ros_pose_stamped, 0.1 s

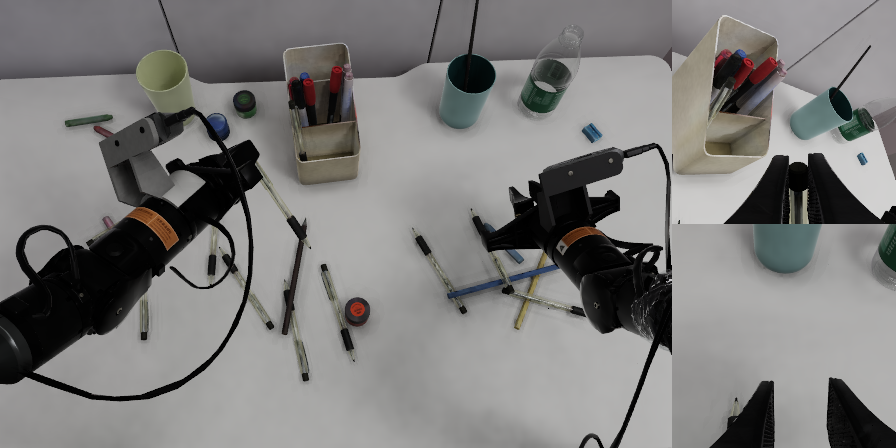R 357 -255 114, 79 14 -60, 25 -96 10, 21. L 352 87 245, 78 -51 -37, -14 -71 69, 8. Camera 18 0 838, 39 -2 -92, -4 -100 0
right_pose: {position: {x: 0.3570, y: -0.2551, z: 0.1144}, orientation: {x: -0.885, y: -0.133, z: -0.447, w: 0.012}}
right_gripper: {position: 0.0206}
left_pose: {position: {x: 0.3519, y: 0.0869, z: 0.2454}, orientation: {x: 0.820, y: 0.107, z: 0.425, w: 0.368}}
left_gripper: {position: 0.0080}

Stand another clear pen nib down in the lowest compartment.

right_pose: {position: {x: 0.3499, y: -0.2779, z: 0.1015}, orientation: {x: -0.907, y: -0.121, z: -0.404, w: -0.008}}
right_gripper: {position: 0.0214}
left_pose: {position: {x: 0.3753, y: 0.0569, z: 0.2697}, orientation: {x: 0.802, y: 0.062, z: 0.461, w: 0.375}}
left_gripper: {position: 0.0000}
